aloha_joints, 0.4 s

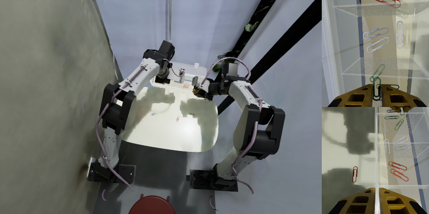R joints -4 110 74 -38 -45 -83, 403 -134 93, 23 70 -68, 97 -15 18, 2. L joints -23 129 111 -52 8 76, 470 4 88, 27 -26 -93, -94 15 -31, 7. Camera 8 16 817, 38 2 -92, 7 -100 1
[-0.410, 2.250, 1.941, -0.910, 0.140, 1.330, 0.08, -0.061, 1.913, 1.292, -0.671, -0.783, -1.440, 0.02]

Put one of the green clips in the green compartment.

[-0.411, 2.265, 1.932, -0.909, 0.141, 1.328, 0.02, -0.061, 1.913, 1.292, -0.671, -0.783, -1.440, 0.00]
